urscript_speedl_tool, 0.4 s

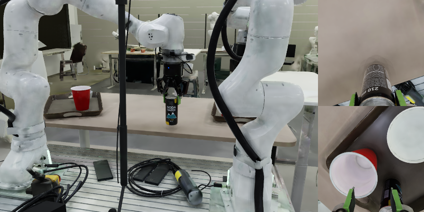R 374 256 1318, -14 99 -8, 83 16 53, 52. L 54 313 1146, 0 100 1, 89 1 -47, 53. Camera 429, 0 28 96, 100 0 0

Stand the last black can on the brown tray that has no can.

speedl(in_tool([0.001, -0.013, -0.082, 0.00, -0.01, -0.01]), a=5) # right
rq_move(0) # right
speedl(in_tool([-0.042, -0.248, -0.046, -0.01, -0.01, 0.00]), a=5) # left
rq_move(216) # left
